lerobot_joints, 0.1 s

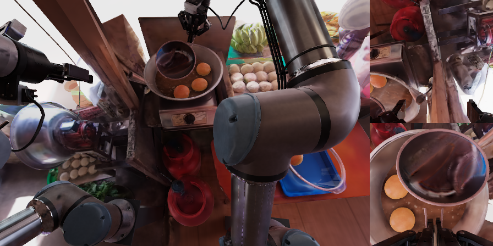R joints 103 -52 38 -79 -78 31, 693 55 345, 2 22 -98, 29 93 21, 6. L joints 71 -127 112 -103 -82 -16, 373 355 427, 50 -3 -87, 1 100 -3, 88. Camera 85 -12 759, 46 10 -88, 11 -99 -5
{"right_j1.pos": 103.2, "right_j2.pos": -52.3, "right_j3.pos": 38.2, "right_j4.pos": -79.4, "right_j5.pos": -77.6, "right_j6.pos": 31.4, "right_grip.pos": 6, "left_j1.pos": 71.2, "left_j2.pos": -126.8, "left_j3.pos": 111.6, "left_j4.pos": -103.0, "left_j5.pos": -82.3, "left_j6.pos": -16.4, "left_grip.pos": 100}

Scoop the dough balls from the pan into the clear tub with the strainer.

{"right_j1.pos": 103.3, "right_j2.pos": -54.0, "right_j3.pos": 43.3, "right_j4.pos": -88.6, "right_j5.pos": -77.8, "right_j6.pos": 31.4, "right_grip.pos": 0, "left_j1.pos": 71.2, "left_j2.pos": -126.8, "left_j3.pos": 111.6, "left_j4.pos": -103.0, "left_j5.pos": -82.3, "left_j6.pos": -16.4, "left_grip.pos": 100}
